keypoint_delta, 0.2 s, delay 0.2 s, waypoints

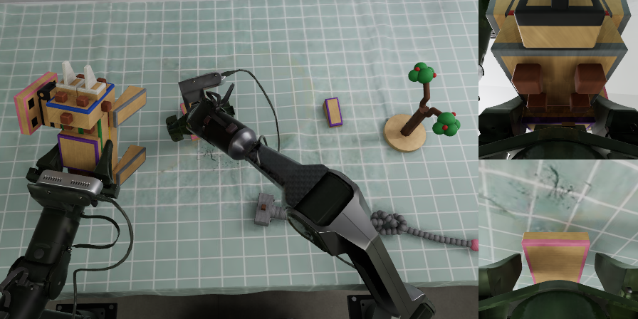R -93 811 432, -17 87 47, -94 0 -34, 90. L -252 608 277, 18 3 98, -98 -5 18, 63. Camera 856, 0 93 38, 100 0 0

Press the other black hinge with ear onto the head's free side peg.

R500512504496500498504498502 L504488499546475492465475505
